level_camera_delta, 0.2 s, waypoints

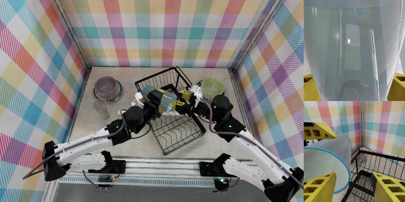R 113 601 385, -83 9 55, 56 6 83, 51. L 41 597 382, 63 5 77, -4 -99 10, 77. Camera 962, -1 85 53, 100 1 0

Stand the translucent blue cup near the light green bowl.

R482490508502497504485 L500500501500501500489
